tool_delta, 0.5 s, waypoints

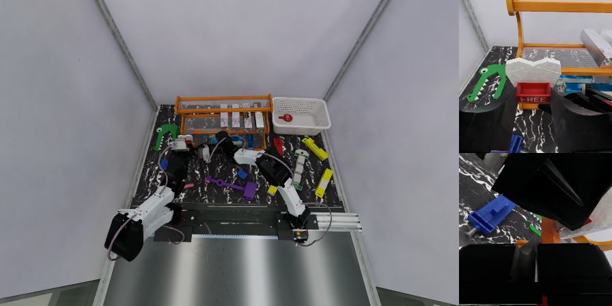R -199 824 490, -100 8 -5, -9 -73 68, 0. L -222 756 483, -3 -2 100, 100 -1 3, 47. Camera 975, -1 87 49, 100 1 0

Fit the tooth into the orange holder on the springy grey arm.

R485490506490504484500 L488502495498491503456
